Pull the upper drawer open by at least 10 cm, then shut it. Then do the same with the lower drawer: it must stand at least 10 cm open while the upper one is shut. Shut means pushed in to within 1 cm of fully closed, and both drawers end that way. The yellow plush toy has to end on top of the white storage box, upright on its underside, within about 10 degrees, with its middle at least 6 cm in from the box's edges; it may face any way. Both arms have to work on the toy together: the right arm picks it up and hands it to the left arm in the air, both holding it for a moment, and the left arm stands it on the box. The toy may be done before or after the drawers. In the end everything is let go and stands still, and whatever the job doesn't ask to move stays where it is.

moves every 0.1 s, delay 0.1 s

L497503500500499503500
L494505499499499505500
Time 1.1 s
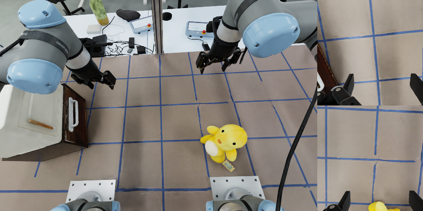C565 R550615344503600501600497507088 L433618329501600506600499493087

L484513498498497513494
L476520497497495520494
L463531495496492530486
L453539493495490538486
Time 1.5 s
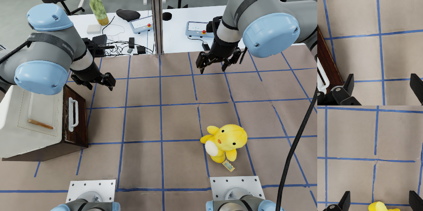C565 R550615344503600501600497507088 L429621328489599504599511496083

L445545492494489545483
L440548492493488550484
L437550491492488553482
L436550491492487555484
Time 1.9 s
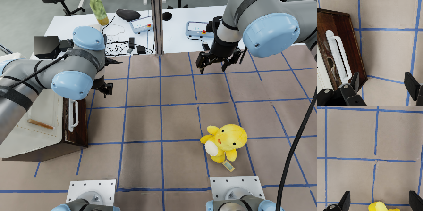C565 R550615344503600501600497507088 L415633326453588495588547504067

L437549491492488554483
L439548492493488554484
L444544493493490550485
L449541494494491546487
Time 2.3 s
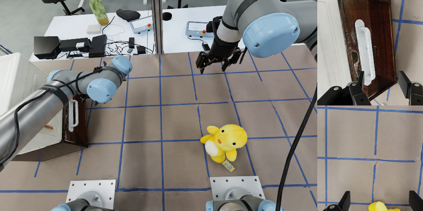C565 R550615344503600501600497507088 L399645323421558481558581508051

L457535496495493538489
L464530497496494532491
L473522498497496524495
L480516499498497517500
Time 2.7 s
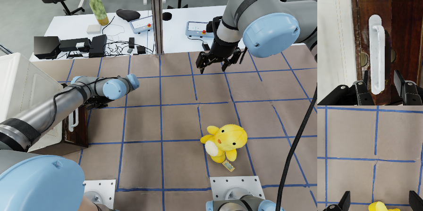C565 R550615344503600501600497507088 L389653322408530474529595507041

L487510499498498511500
L492506500499499506500
L495503500499499503500
L497502500
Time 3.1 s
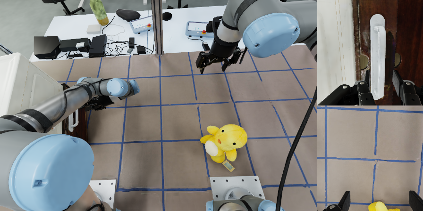C565 R550615344503600501600497507088 L387655322406522472521598506040

L499501500
hold
hold
hold
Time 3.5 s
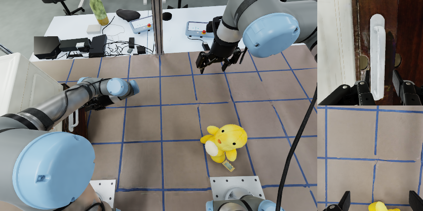C565 R550615344503600501600497507088 L386656322406521472520598505040

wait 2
L496501499
L492502497
L484504494
L476506491
L471506489
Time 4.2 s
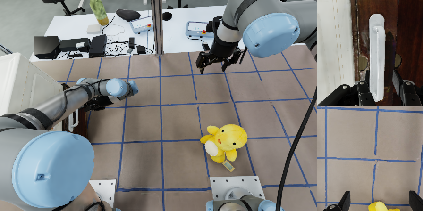C565 R550615344503600501600497507088 L384657321406521471520598506040

L469507488
L473506490
L479504492
L486503495500500500460
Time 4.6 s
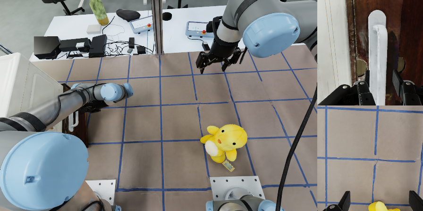C565 R550615344503600501600497507088 L377658318406521471520598506040

L492501497500500500460
L495500498500500500460
L498499499
L499499499500501500473
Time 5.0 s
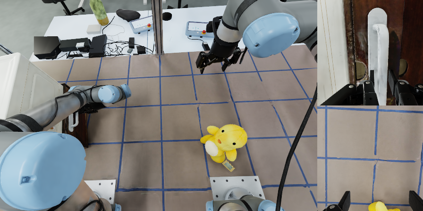C565 R550615344503600501600497507088 L375659317407521471520598506016

L499499500500501501484
L499498500500501501484
L499498500501501501484
L500498501
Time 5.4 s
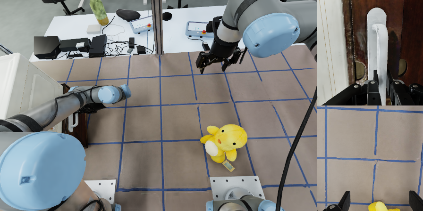C565 R550615344503600501600497507088 L375659317406521472520598505016

hold
L500498501
hold
hold
hold
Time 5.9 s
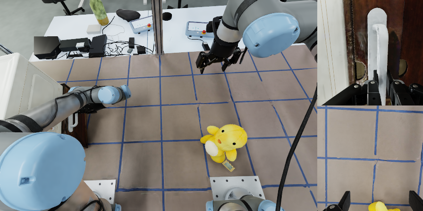C565 R550615344503600501600497507088 L375659317406520472519598506016

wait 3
L506501501
L511501503
L527501508
L541501512
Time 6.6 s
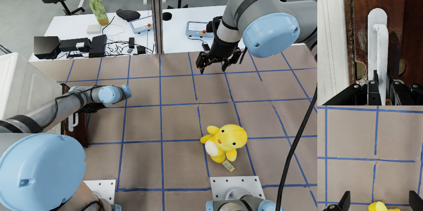C565 R550615344503600501600497507088 L376658318406521473520598506016

L555501516
L565501518
L564501518
L561501516
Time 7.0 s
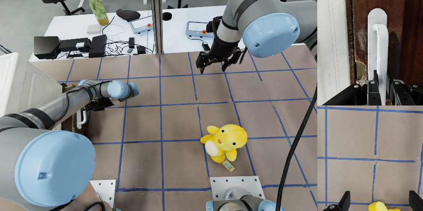C565 R550615344503600501600497507088 L390658322406521473520598506016

L548501513
L537502509
L523502505
L514502502
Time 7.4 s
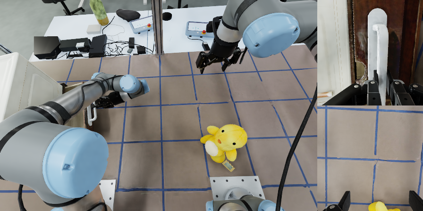C565 R550615344503600501600497507088 L401658326406521473520598507016

L507502500
L504502499
L502502499
L501502499
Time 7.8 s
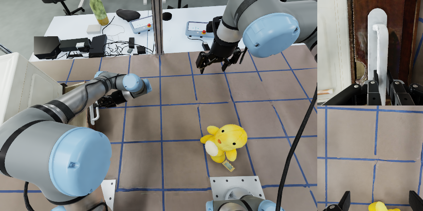C565 R550615344503600501600497507088 L402658326406521473520598507016

hold
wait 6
L495499499
L491499497
L477499493
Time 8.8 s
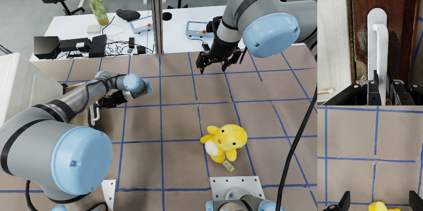C565 R550615344503600501600497507088 L402659325406520472519598506016

L466499490
L452499486
L443499484
L442499483
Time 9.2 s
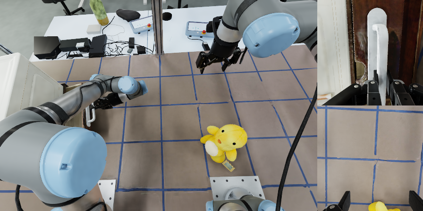C565 R550615344503600501600497507088 L394659323406520472520598506016

L443498484
L452498486
L460498489
L469498491
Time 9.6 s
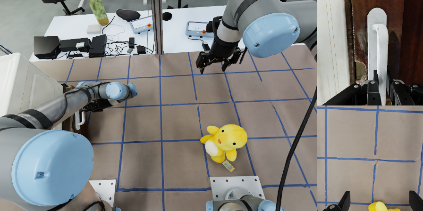C565 R550615344503600501600497507088 L381659319406521472520598506016

L476498494
L484498496
L490498498
L495499499
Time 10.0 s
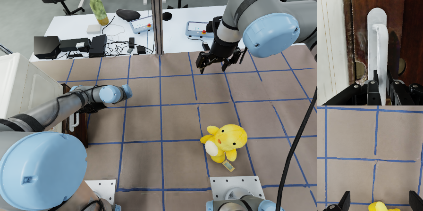C565 R550615344503600501600497507088 L376659317406521472520598506016

L497499500
hold
hold
L500499501500500500534
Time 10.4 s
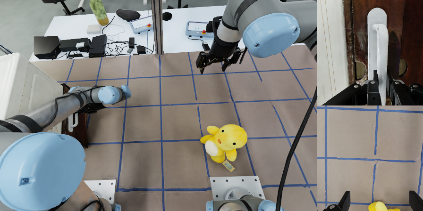C565 R550615344503600501600497507088 L375659317406521472520598506016

L501499501500500500534
L506498502500500500536
L511497503500500500536
L521497506500499500532
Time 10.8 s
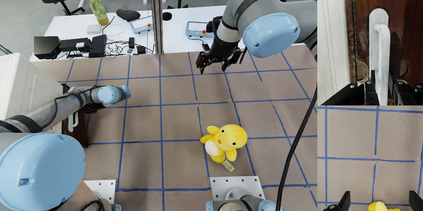C565 R550615344503600501600497507088 L375658318406520472519598506038

L530498508500499499518
L530507507499499499506
L528515506499500499506
L519533503
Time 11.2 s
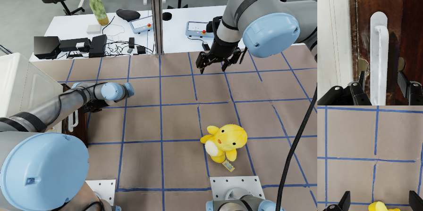C565 R550615344503600501600497507088 L381658320406521472520598506056

L512548501
L504558498
L499562496
L490555493
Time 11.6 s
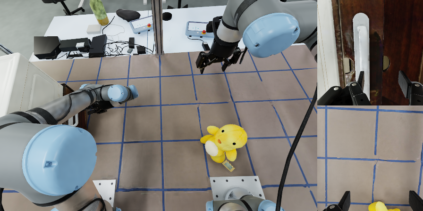C565 R550615344503600501600497507088 L383668320406521472520598506057

L483546492
L475533490
L471524489
L473516489
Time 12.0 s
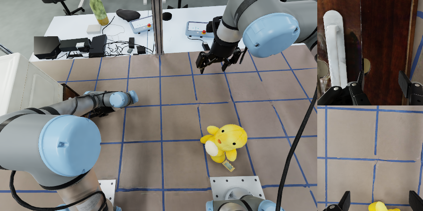C565 R550615344503600501600497507088 L379678319406521473520598506057

L477512490
L484508493
L491505495
L495503497
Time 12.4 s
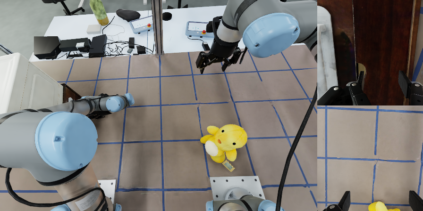C565 R550615344503600501600497507088 L373680317406521472520598506057

L498503498
L500502498
L500502498
L501502498
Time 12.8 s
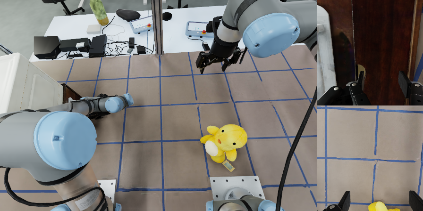C565 R550615344503600501600497507088 L373681316406521472520598506057

L501502498
L501501499
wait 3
L497501499
L494501499
L491501498
L489500497
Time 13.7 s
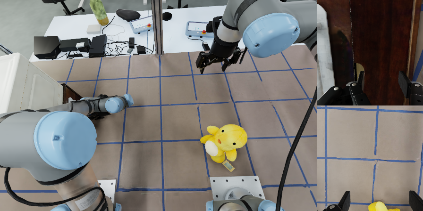C565 R550615344503600501600497507088 L372681316406521472520598505057

L488500497
L488499497
L491498498
L494498499
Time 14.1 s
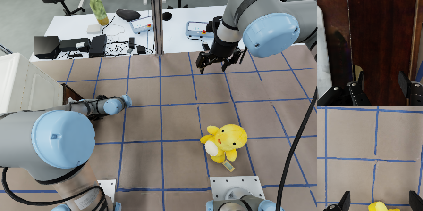C565 R550615344503600501600497507088 L370682315406521472520598505057

L496499500
L498500500
hold
L499501500
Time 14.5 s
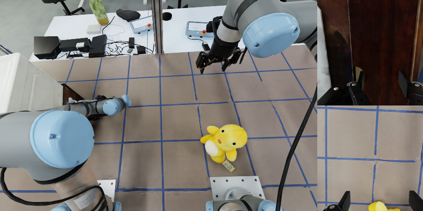C565 R550615344503600501600497507088 L369682315406521472520598505058

hold
L499502500
L499502500
L499502500
L499502500
L499501500
hold
hold
L499501500
L499501500
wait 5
L503501501
L508501503
L520501506
L531501510
L541501513
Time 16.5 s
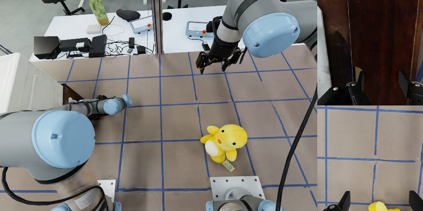C565 R550615344503600501600497507088 L372682316406521472520598505058

L548501515
L552502516
L554502516
L550502515
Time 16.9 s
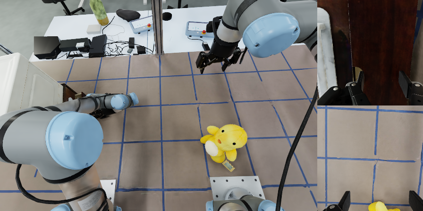C565 R550615344503600501600497507088 L383682319406521472520598505058

L547502514
L537502511
L529502509
L518502506
